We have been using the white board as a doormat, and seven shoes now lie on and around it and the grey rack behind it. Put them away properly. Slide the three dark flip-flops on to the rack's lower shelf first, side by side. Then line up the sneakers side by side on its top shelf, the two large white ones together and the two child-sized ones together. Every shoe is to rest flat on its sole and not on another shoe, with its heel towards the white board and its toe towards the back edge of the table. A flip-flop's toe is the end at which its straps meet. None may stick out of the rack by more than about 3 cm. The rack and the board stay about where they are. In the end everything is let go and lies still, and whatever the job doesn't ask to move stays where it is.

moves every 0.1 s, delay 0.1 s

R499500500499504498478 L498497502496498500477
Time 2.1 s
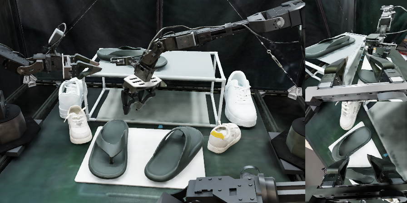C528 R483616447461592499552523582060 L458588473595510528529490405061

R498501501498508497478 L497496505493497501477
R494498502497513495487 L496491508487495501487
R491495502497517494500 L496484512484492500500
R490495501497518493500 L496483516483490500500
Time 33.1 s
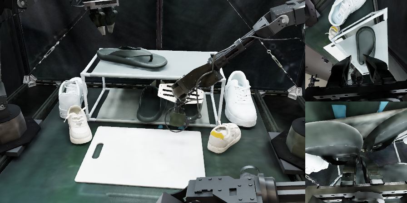C528 R523626492497561579401487506006 L459572509512598484548508588038

R509525522499501496495
R508525520499501497495
R506521513499501497495
R505516507499501497495
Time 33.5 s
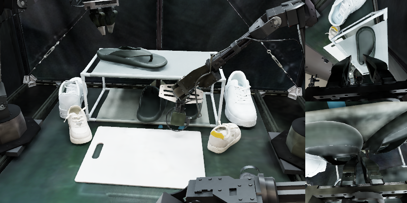C528 R524630499497561579401488505006 L459572509512598484548508588038

R505514503499502498519
R505514501499502498519
R506514501499501497514
R506514501499501497500
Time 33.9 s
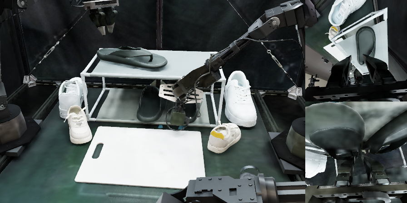C528 R524630500497561579401488506022 L459572509512598484548508588038

R504513490499501497500
R504511481498502497500
R501506468497501498500
R500502460496500499500
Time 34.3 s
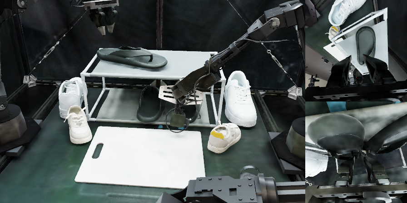C528 R524630496499561579401489507023 L459572509512598484548508588038

R501500471
R503497472494500499500
R505493469491500499500
R503490465489500499500
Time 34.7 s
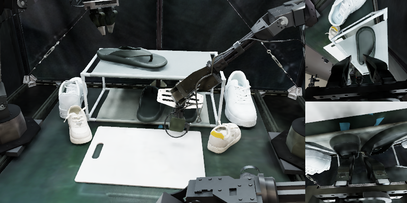C528 R522628485498565576401489507023 L459572509512598484548508588038

R502495474492499499500
R502488473489500500500
R501479467485499500500
R499477469486499501500
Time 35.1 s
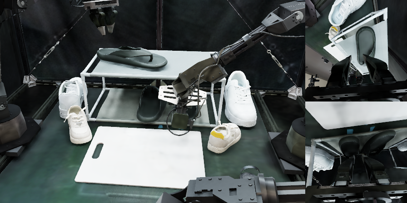C528 R523623475497574567401491507023 L459572509512598484548508588038

R498482475488499502500
R500493487493500501500
R500499494496501500500
R500503498
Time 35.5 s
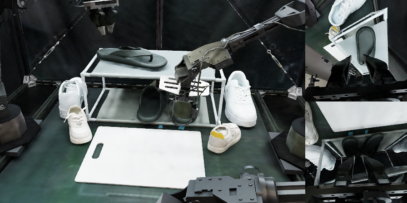C528 R522616468495581558401489507023 L459572509512598484548508588038

R500504498
R500505499
R500505500
R500504499
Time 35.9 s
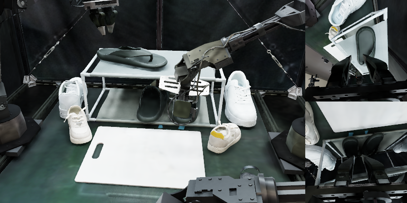C528 R522616467495582557401489507023 L459572509512598484548508588038

R500504499
R500503500
R500503500
hold
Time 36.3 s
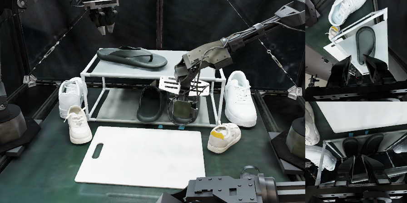C528 R522617467496582557401490507023 L459572509512598484548508588038

hold
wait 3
L500501500499499497500
L501503499497499494500
L502506499494498488500
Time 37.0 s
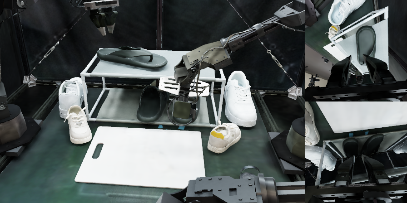C528 R522617467496582557401490507023 L460573509513598483548508588038

L501508500491498484500
L502509500490497482500
L502511500489497481500
L504511498489497481500
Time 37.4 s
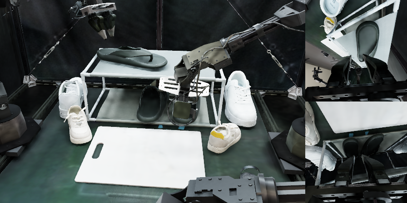C528 R522617467496582557401490507023 L461576508531591474548509587038

L504511498489496481500
L505511497489496480500
L506511497489496480500
L508512497491496482500
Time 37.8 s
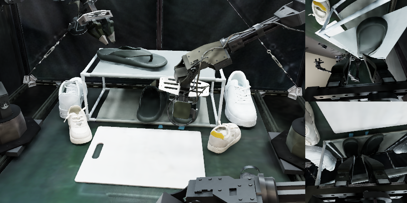C528 R522617467496582557401490507023 L463580506552578464548509587038

L509513495492496485500
L514516492495497491500
L517517491497498496500
L518514491
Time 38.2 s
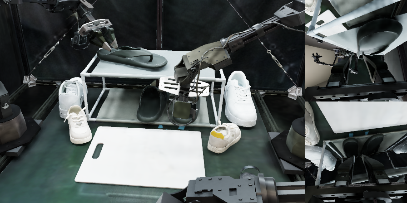C528 R522617467496582557401490507023 L466585505564566461546508589038

L518513491
L511510495
L505508498
L502505500498500500461
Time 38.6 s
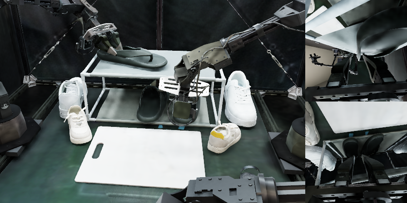C528 R522617467496582557401490507023 L470588502565566461546507589038

L502505500498500500461
L502505499498500500476
L502505499498500500493
L501505499498500500494
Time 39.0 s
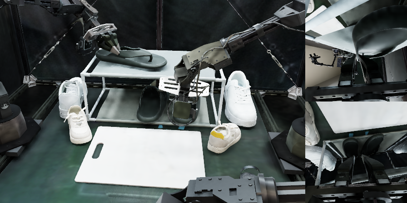C528 R522617467496582557401490507023 L471588502565565461546507589007

L500505500499500500494
L499496502
L498488503
L498476502
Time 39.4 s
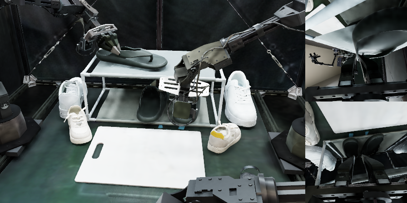C528 R522617467496582557401490507023 L471588502565564460546508588007

L498466503
L500463504
L500466503
L499474503503499498494
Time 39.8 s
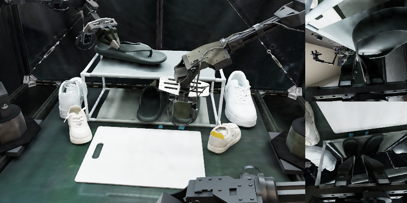C528 R522617467496582557401490507023 L471582502564565458546511588007

L499480502503499498494
L499483502503499498494
L500484502503499497494
L500485502503499497494
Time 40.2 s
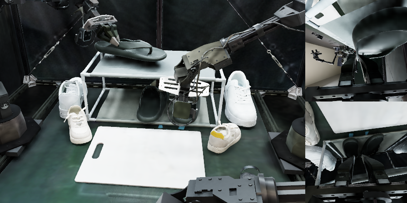C528 R522617467496582557401490507023 L471580502563565458546512588007

L500485502503499497494
L499488502502499498494
L500492502
L500495501
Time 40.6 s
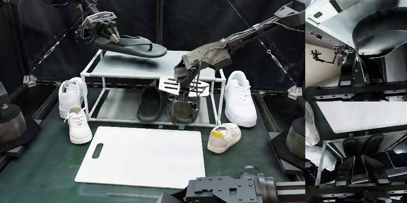C528 R522617467496582557401490507023 L471577502564565460546509588007

L500498501
hold
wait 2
L500501496500505500494
L499501492501509499494
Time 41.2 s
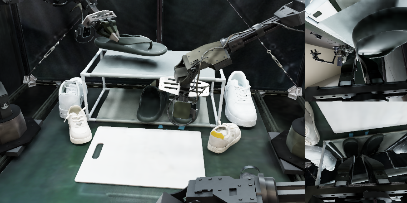C528 R522617467496582557401490507023 L471576503565565460546508588007

L498504487502515499494
L499508483502520500494
R506491497498500500500 L500510479502523500494
R513482494497500499500 L500510477502524500494
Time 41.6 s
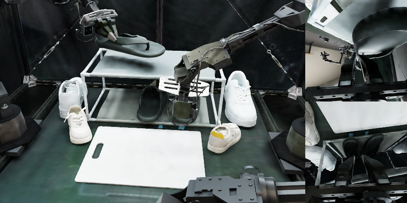C528 R523617467496582557401490507023 L469575499559565452561505579007

R520472491495500500512 L500510480501522501494
R525469490493501500512 L500509482501519501494
R527468490493501499507 L500508484501517501494
R529469493493501499500 L500509484501517501494
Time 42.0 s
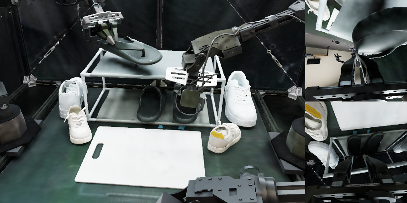C528 R528608464496586552401491507034 L469576492546566441578502563007

R530469495492501499500 L499509485501517501494
R530469497492501499500 L499509485501517501494
R521480498495501499500 L500507489500512501494
R521482505495501500500 L500507489501512501494
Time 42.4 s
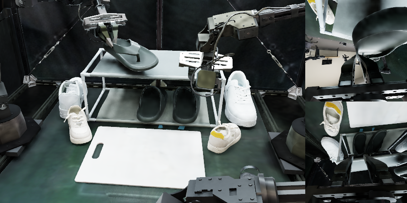C528 R538597463498590544401494509035 L468577488535567435588501548007

R524481511494500500500 L500508487501514501494
R531478517493502500500 L500508485501517500494
R520486511495502500500 L500507488500512501494
R519491513496501501500 L500508489501512501494
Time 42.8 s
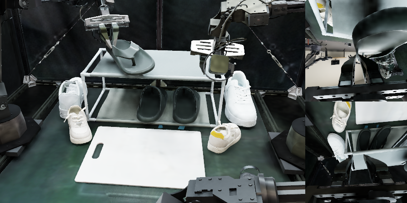C528 R547591467499592539401495510035 L468578484526568431594499534007

R522494517495500500500 L499508489501514501494
R529495526494501500500 L499508486502516500494
R522499519495502500500 L500507489501512501494
R522502518496501500500 L500507489501512501494
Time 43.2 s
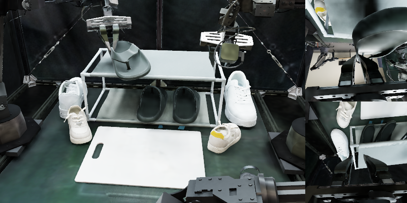C528 R555587474499594534401495510035 L467578481516569430598498521007

R523505519495500499500 L499507488501514501494
R529506526494501499500 L498508487501516501494
R520505517496501500500 L500507489501512501494
R519508517496501500500 L500507489501512501494
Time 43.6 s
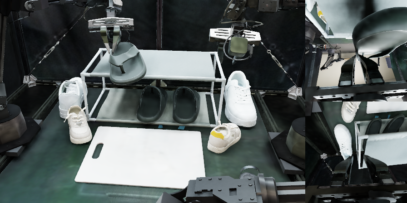C528 R563587482499596529401496511035 L466579477507571429600497507007

R520510519495500500500 L499507488502514500494
R528512527494502500500 L498508487502517500494
R520510519495502500500 L500507489501512501494
R518513518495501500500 L499507490501512501494
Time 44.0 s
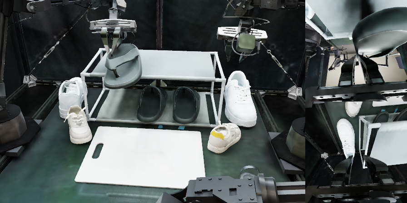C528 R571589489498597525401496511035 L466580474498572431600496492007

R519516521494499499500 L499507490501514500494
R526518527493501499500 L499507488502516500494
R519513520495502500500 L500506489501512501494
R516512520496501501500 L499507489502512501494
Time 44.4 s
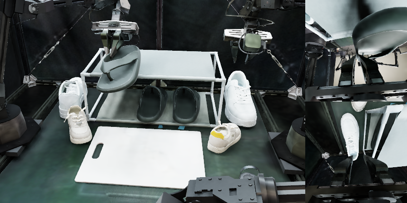C528 R579593496499598520401497511035 L466580471489574433597495478007

R517513523496499501500 L499507490502514501494
R524515529495500501500 L499508489502516500494
R518510522496501501500 L500507490501512501494
R517511522496501501500 L500507490502512501494
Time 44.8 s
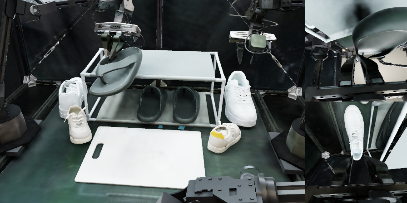C528 R586597504499599515401497511035 L465581468480575437593494464007

R518513524496500502500 L499508490502515501494
R523514528496501502500 L499508489502516500494
R522512525496501502500 L499510485503520500494
R518511522497500502500 L499511485504522500494
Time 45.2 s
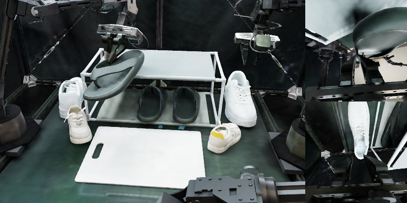C528 R593601512498599511401496510035 L465582465472577443586494450007

R509507513 L500513486504524501494
R504503507 L501515487504524501494
R499501503 L502517489505524501494
R499501502 L502518490505524501494
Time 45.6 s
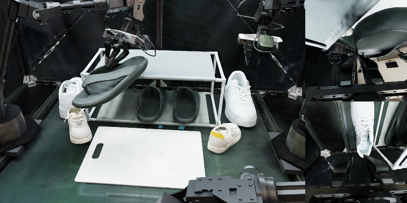C528 R596603516497599509401496510035 L465586460460580456569495428007

R499501502 L503519492505525502494
R499501502 L504520494505524503494
L505519495505524503494
L505518495505524503494
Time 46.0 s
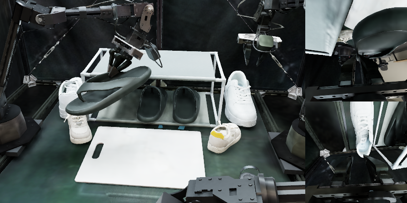C528 R596603516496599509401495510035 L466591458449582473546499411007

L506517496505524503494
L507516496505524503494
L509516497505524504494
L510515497505524504494
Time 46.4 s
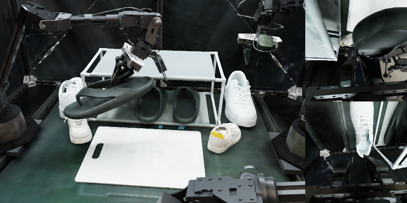C528 R596603517496599509401495510035 L468596457443582492519503402007

L511514497506524504494
L511513497506524504494
L511513497505525504494
L512512498505524503494
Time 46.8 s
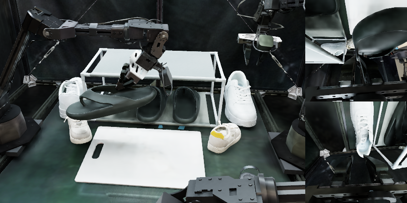C528 R596603517496599509401495510035 L472600456441580512490508401007

L513512498505524503494
L514511499506524503494
L514511498506524503494
L514511498506524502494
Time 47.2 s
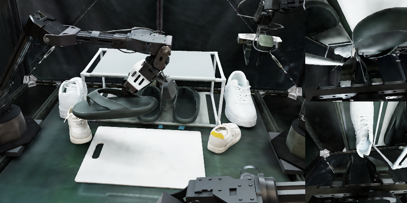C528 R596603517496599509401495510035 L476604455445577531463510408007

L513512499506525502494
L511513501506525503494
L508513502506525504494
L507512504506524503494
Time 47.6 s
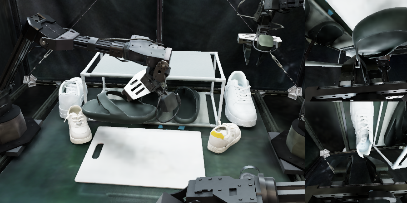C528 R596603517496599509401495510035 L481608455455575548438513423007

L505510507506524502494
L503506509506525501494
L499506511505525502494
L497506511505525502494
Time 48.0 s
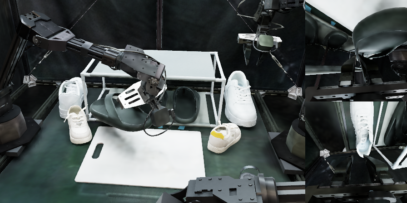C528 R596603517496599509401495510035 L483614458469572562419514443007

L494506513506525502494
L492507514506526502494
L490508516506526503494
L488509517505526503494
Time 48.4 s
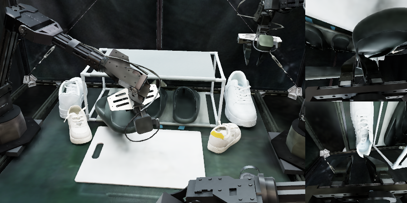C528 R596603517496599509401495510035 L481618462486569571406513468007

L488510519505526503494
L487512521505526503494
L489515527505523504494
L491517534505519504494
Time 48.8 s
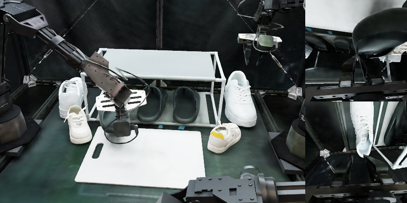C528 R596603517496599509401495510035 L477623468505566575401512497007

L494513531504514503494
L497509533504508502494
L500507537504505502494
L499506535504503502494
